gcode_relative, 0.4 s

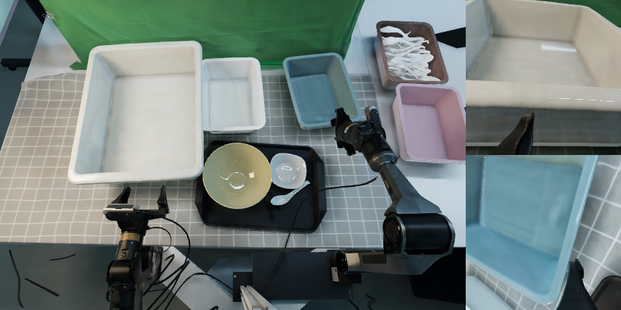R 395 -291 139, 53 -1 -85, -80 -35 -49, 45. L 180 292 157, 97 -2 -25, 1 -99 10, 100. Camera -26 43 943, 38 0 -93, 2 -100 1

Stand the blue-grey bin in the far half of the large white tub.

T1 G91 G1 X13.8 Y-0.8 Z-6.0 A2.4 B1.5 C-4.4 S44.2
